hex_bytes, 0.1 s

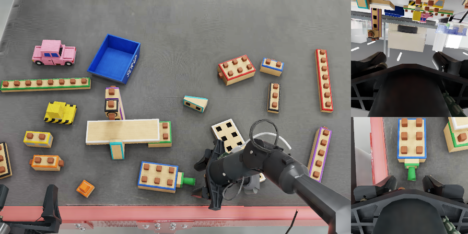R 84 793 243, -49 87 5, 12 1 99, 46. L -285 692 183, 4 6 100, -99 12 3, 86. Camera 840, 3 88 47, 100 -3 0

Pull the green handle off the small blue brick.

7F47F9841800800800759800800800800800800000
